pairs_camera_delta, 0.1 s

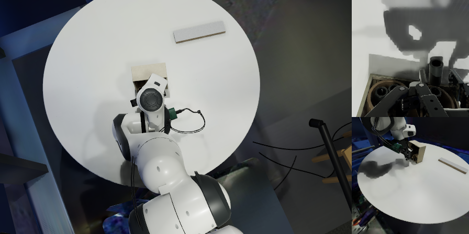R -115 -79 1244, -12 -9 99, -94 33 -9, 34. Camera 1212, 0 -25 -97

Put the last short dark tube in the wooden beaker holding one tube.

position x=+1 y=+3 z=+1 rotation rx=-0.1 ry=+0.0 rz=+0.0 grip=-1
